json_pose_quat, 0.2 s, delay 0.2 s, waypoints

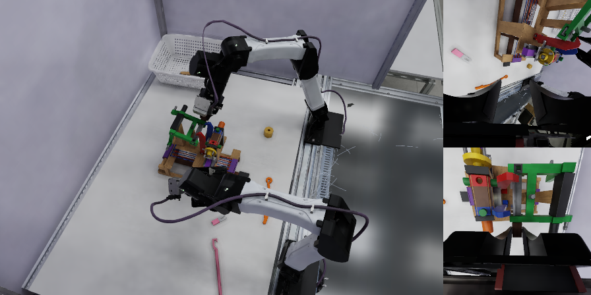R 385 -52 226, 23 49 -84, 97 -2 25, 20. L 279 157 204, 37 -61 -71, 22 -68 70, 60. Camera 126 621 1074, 16 -55 -82, -96 -28 -1
{"right": {"position": [0.385, -0.052, 0.226], "rotation": [0.092, -0.663, -0.694, -0.267], "gripper": 0.020}, "left": {"position": [0.279, 0.157, 0.204], "rotation": [0.360, 0.907, 0.173, 0.133], "gripper": 0.060}}

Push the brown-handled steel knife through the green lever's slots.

{"right": {"position": [0.386, -0.049, 0.226], "rotation": [0.090, -0.666, -0.692, -0.264], "gripper": 0.000}, "left": {"rotation": [0.358, 0.908, 0.171, 0.134]}}
